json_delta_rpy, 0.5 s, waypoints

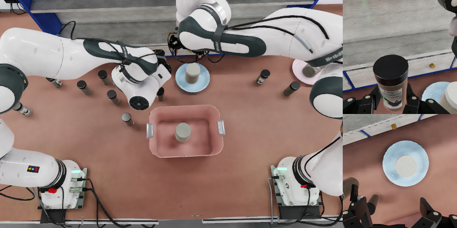R 473 -41 252, -1 -1 -100, -29 -96 1, 89. L 502 77 179, 84 -18 -51, -23 -97 -3, 43. Camera -88 27 1045, 35 0 -94, -1 -100 -1

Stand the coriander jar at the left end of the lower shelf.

{"right": {"position": {"x": 12.3, "y": -13.2, "z": -35.0}, "rotation": {"roll": 0.4, "pitch": -0.2, "yaw": 11.7}}, "left": {"position": {"x": 15.9, "y": 92.2, "z": 5.9}, "rotation": {"roll": -1.2, "pitch": 0.3, "yaw": 3.6}, "grip": 0.03}}
